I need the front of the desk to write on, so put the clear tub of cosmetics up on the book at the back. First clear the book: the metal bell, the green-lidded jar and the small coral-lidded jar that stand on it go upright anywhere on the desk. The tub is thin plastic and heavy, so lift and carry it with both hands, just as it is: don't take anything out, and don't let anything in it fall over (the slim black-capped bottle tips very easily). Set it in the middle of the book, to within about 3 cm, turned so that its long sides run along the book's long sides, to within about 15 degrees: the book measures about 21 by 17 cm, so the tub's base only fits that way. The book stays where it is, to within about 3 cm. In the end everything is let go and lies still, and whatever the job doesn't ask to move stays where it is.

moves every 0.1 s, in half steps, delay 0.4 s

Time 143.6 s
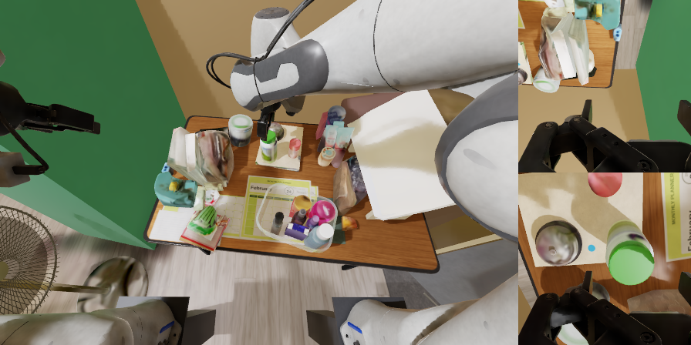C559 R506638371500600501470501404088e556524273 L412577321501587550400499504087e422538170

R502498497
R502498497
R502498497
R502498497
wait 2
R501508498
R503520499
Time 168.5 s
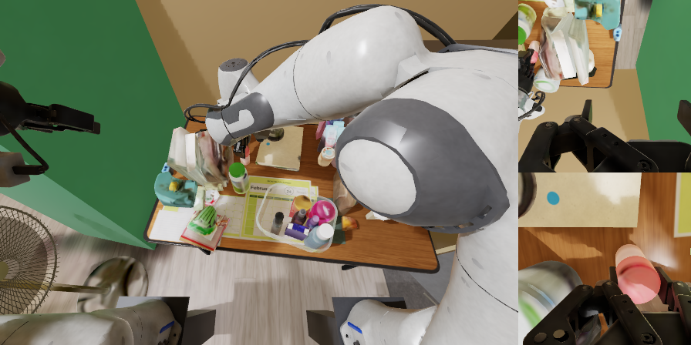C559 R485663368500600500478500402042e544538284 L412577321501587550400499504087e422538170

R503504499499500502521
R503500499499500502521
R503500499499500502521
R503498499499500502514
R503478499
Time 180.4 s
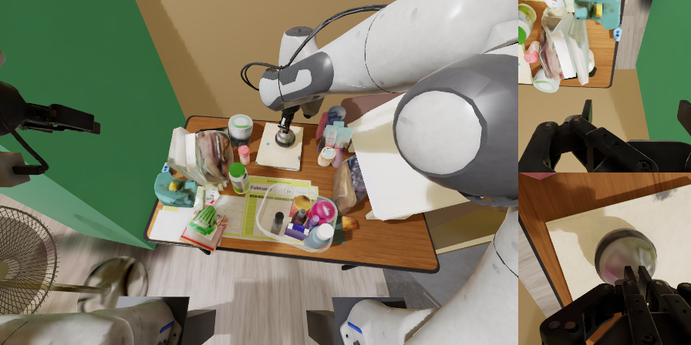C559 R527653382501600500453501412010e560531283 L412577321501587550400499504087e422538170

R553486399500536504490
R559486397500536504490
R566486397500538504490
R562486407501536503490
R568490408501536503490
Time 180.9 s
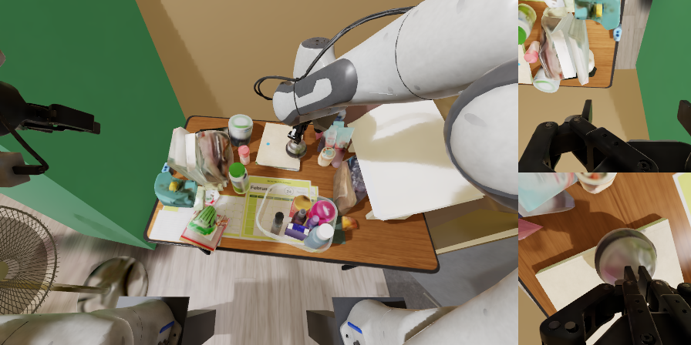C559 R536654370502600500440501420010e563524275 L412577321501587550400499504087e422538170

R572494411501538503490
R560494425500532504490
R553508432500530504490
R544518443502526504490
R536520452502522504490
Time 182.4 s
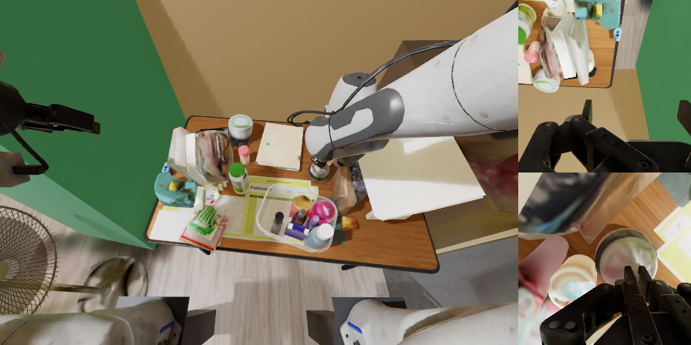C559 R555662351501600500420501439010e569518266 L412577321501587550400499504087e422538170

R505516482498510503490
R505516482498510503490
R505516482498510503490
R505516482499510502490
R505516482499510502490
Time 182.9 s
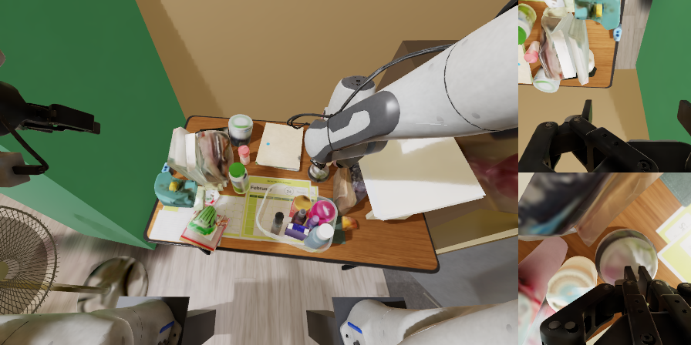C559 R555663351501600501420501440010e568519267 L412577321501587550400499504087e422538170

R506516480499508502490
R506516480499508502490
R506508480499508502525
R506500480497508501525
R506500480497508501525
R505500482497508501515
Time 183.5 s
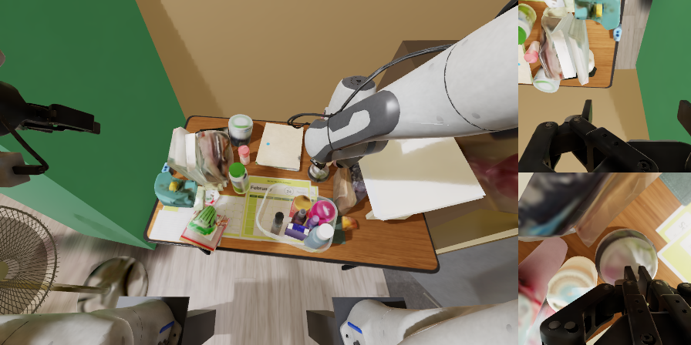C559 R555663351501600501420501440010e568519267 L412577321501587550400499504087e422538170

R506482483499508502505
R505466484499508502500
R505438482499510502500 L513508501497502501500
R505410477497510501500 L527516503494504498500
R506408473494510501500 L532518502494504498500
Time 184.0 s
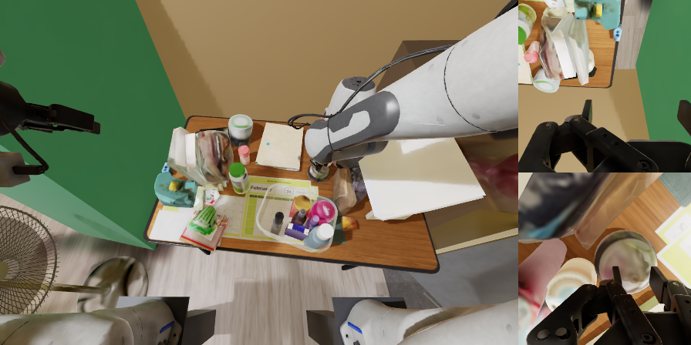C559 R555663351501600501420501440036e569518266 L412577321501587550400499504087e422538170

R507398467494512501500 L552530505489506498492
R508394465494514501500 L569538504485508497492
R509392460494516501500 L581546504482508495493
R508392458494518501500 L588550507480508494494
R509396453493520500500 L593554507477508495494
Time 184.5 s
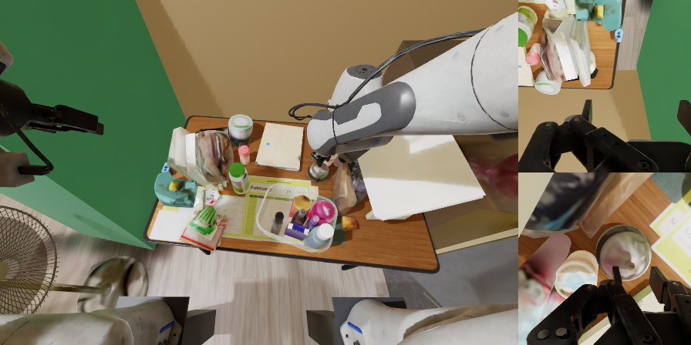C559 R555653351500600501418501442036e570515260 L415579321501588548400498506086e421536171

R508400450493520500500 L594554508477508495494
R508428458494516498500 L571538508482506495500
R508442450493520500500 L572534510483506496494
R509456442493524500500 L576534511482506495494
R509458434491528499500 L588540511480508494494
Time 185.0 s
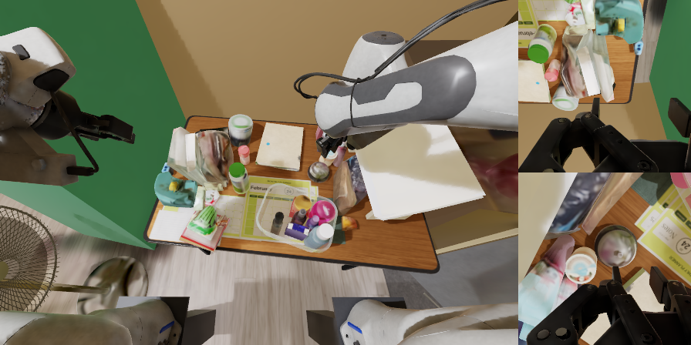C559 R555634348499600500414499449036e573511247 L430589322505593537401501513073e418530177

R507468441493522500500 L570530509484504495500
R507476431493526500500 L573534511483504496493
R506486421492530502500 L578536512483506496493
R505490411490536501500 L590542512482508495495
R504492424492528502500 L571532512486506496500
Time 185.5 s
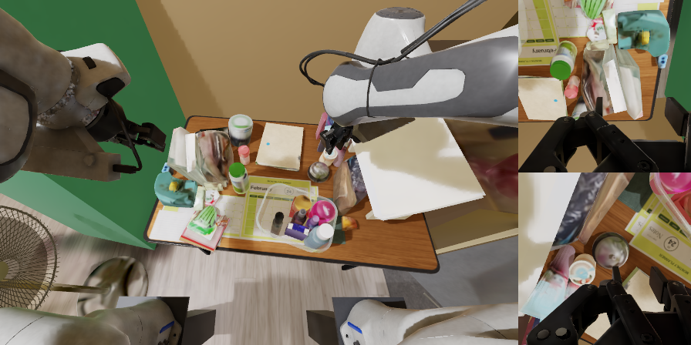C559 R555627343499600498409498458036e575510239 L441595322508595529402503518067e417524185

R503490421493530503495 L573534516486504496494
R502490418492534505495 L579536517484504495494
R502492408491538503500 L591542518482506495493
R502492423492530505500 L572534518486504496500
R501492420493530503500 L575536520486506496494
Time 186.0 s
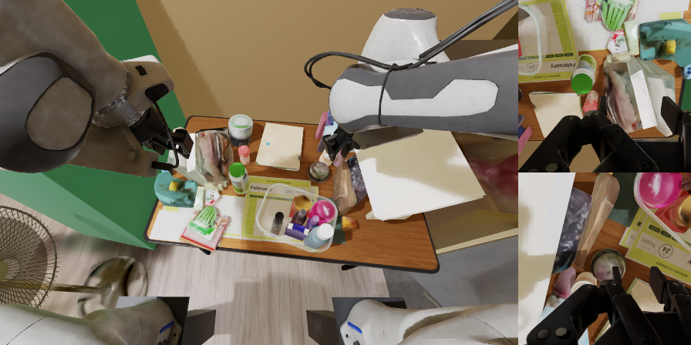C559 R556627335499600495404497472034e576510232 L453602322510598519403506522060e417518196

R501492417491532503500 L580540520486506496494
R501494410491536503500 L592544519483506496494
R501492425492530505500 L575534517486504496500
R500492422493530503500 L576538518486504496493
R501492417491534503500 L581540519484506495493
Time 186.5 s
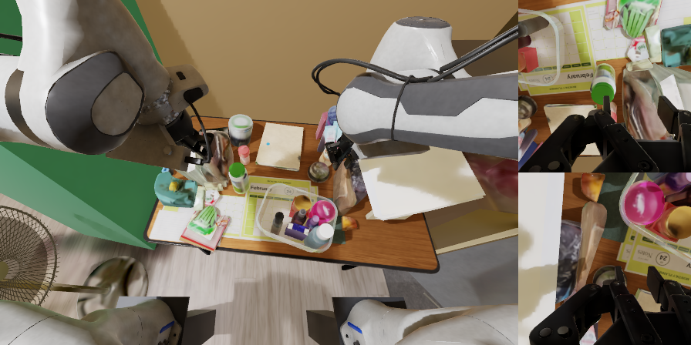C559 R556627325496600492400496491030e578510224 L466609324512599507404510527047e420513210

R501494410491538503500 L591544518483506494495
R501494425493530503500 L573534516486506496500
R499496423493530503495 L575540517486506496494
R500498419492532505495 L578542515486506496494
R498500413491534503500 L587546513483506496494
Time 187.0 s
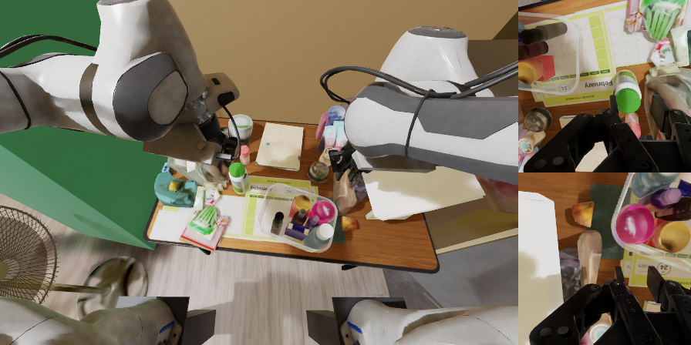C559 R556626317494599489400495507030e579511217 L478615325514599498406514530040e423510222

R497514415491534503500 L586558510483506496500
R496526417493532503500 L583570508483506496500
R496526429493526503500 L564560508488504497500
R495544442496520502500 L551566506492502497500
R491554454499514502500 L538566503
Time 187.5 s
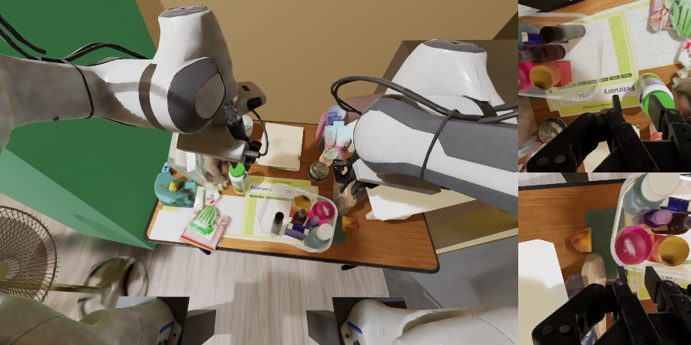C559 R556627307491599487403494525025e580513208 L491624326514598488408518534034e429510237

R492556464499512502500 L531558501
R492556469499510502500 L525554497
R490550475499508502500 L522546495
R491546477496508502500 L518542495
R490542479496506502500 L513536494
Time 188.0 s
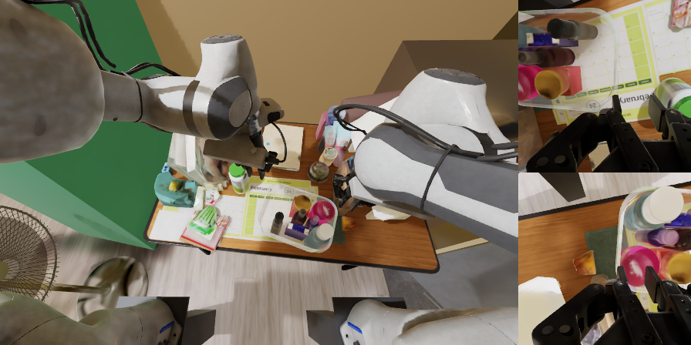C559 R556635300490599487405495532025e579514204 L498636325514597482408519535035e434512248

R489536481496506502500 L512530493
R487526482496504502500 L509522494
R487524482 L509520494
R486522481 L509520494
R487524480 L509522494
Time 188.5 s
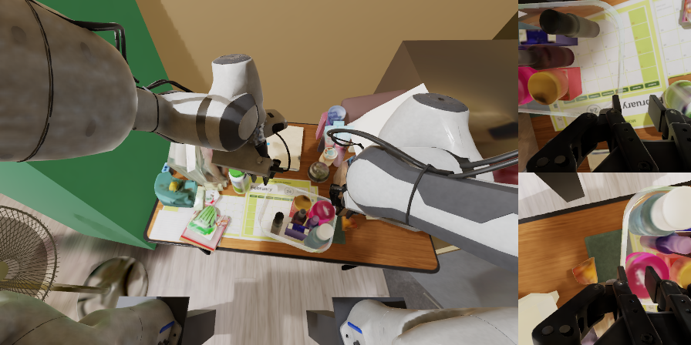C559 R556642299490599487406495533025e579513207 L500642325514597482408520535035e437514252

R487526480 L509522494
R489522481 L509518494
R489518481 L508514495
R490512482 L506510494
R490508482 L505506496
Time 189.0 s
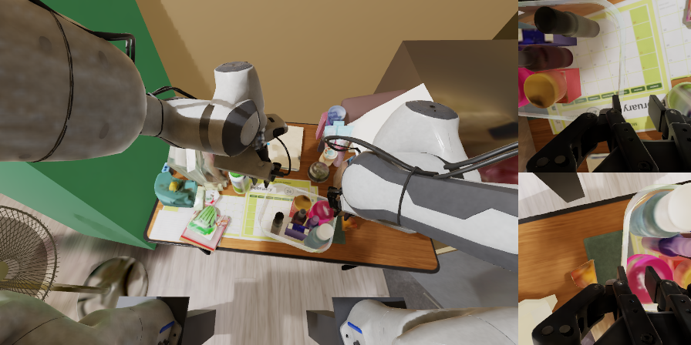C559 R555644298490599487406495533025e578512210 L501645324514597482408520535035e437514254

R490508482 L505504496
R490506482 L505504496
R491506485 L505504496
R495502490 L505504496
R498500496 L502502497
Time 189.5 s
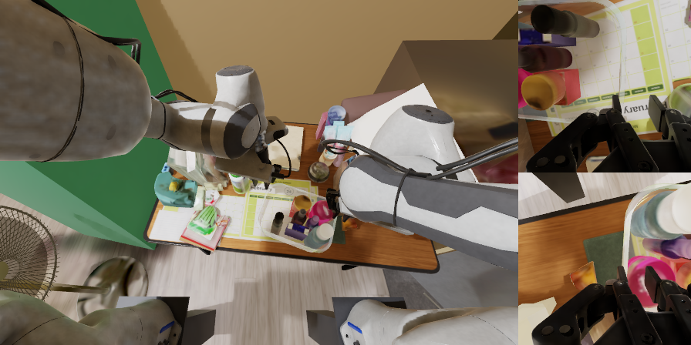C559 R555646298490599486406495534025e578512211 L501646324514597482408520535035e438514255

hold
hold
hold
hold
hold
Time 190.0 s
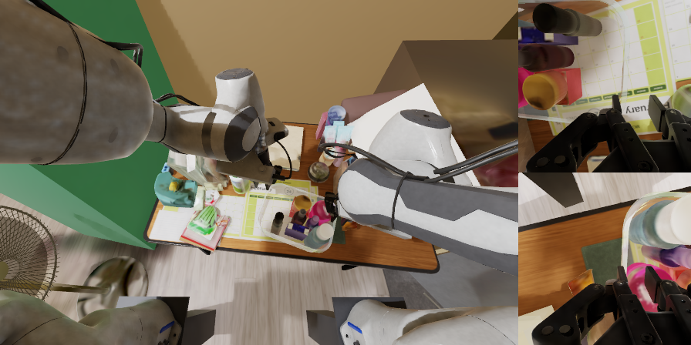C559 R554647296489598485406494534025e578512211 L502647324515597483408520534035e438514255

hold
hold
hold
hold
hold
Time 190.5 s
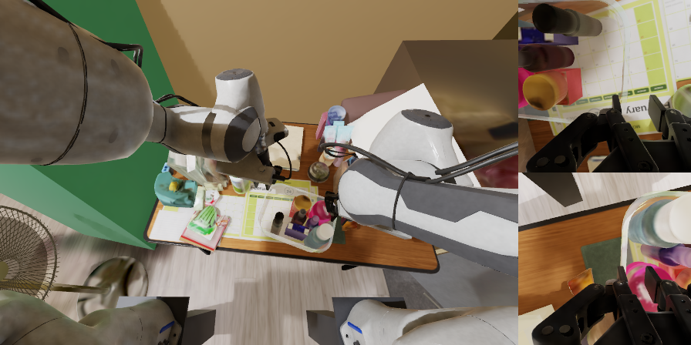C559 R554647296489598486406494535025e579512211 L502647324515597483408520534035e438514255

R500506496 L499504497
R500510493499500502500 L502512497
R499522490498500506500 L505526492498500499500
R499530487499502509500 L509538489
R499540487499500509500 L513550487496502500496
R499546487497498508500 L516558489
R498550489497496505500 L518560490496502500494
R495554492497494505500 L519560493
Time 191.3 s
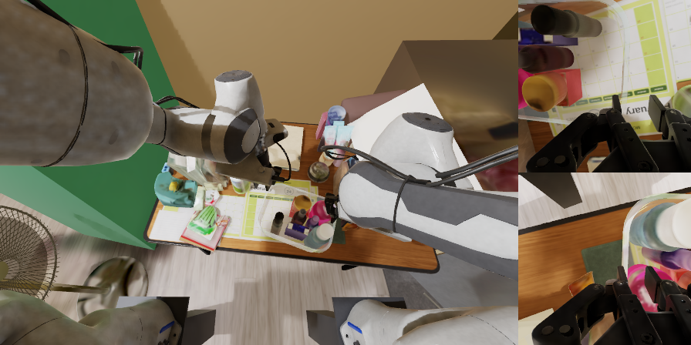C559 R554648295487598486407493537025e579512211 L501648323516597483408521534035e438515255

R496552495498494503494 L518554495
R495552497498494503494 L515552495
R497544498497494501495 L514542497
R498538499497494501500 L513536499
R501526503497494501500 L510526499498500499493
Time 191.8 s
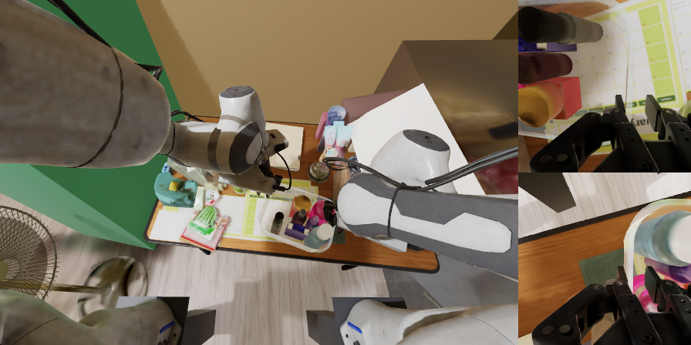C559 R553655292484598486408490538024e579511216 L503656321516597481409521535028e441516259

R502518504499494502500 L510520499498500499492
R501512506499494502500 L509514501500500500494
R500508507499494502500 L509512501
R500508507 L509512501
R500508507 L507512500
